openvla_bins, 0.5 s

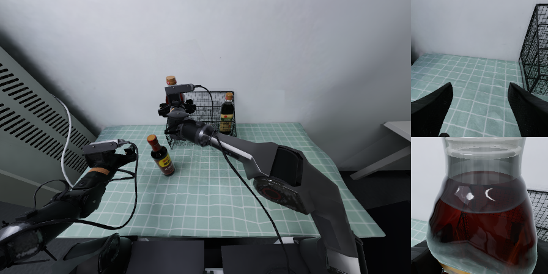R -124 -140 504, -23 -47 86, 97 -19 15, 77. L -323 46 450, -16 -45 88, 98 -15 11, 69. Camera 530, -2 -69 -73

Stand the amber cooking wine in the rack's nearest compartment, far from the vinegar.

116 152 155 128 128 128 93 128 128 128 128 128 128 178
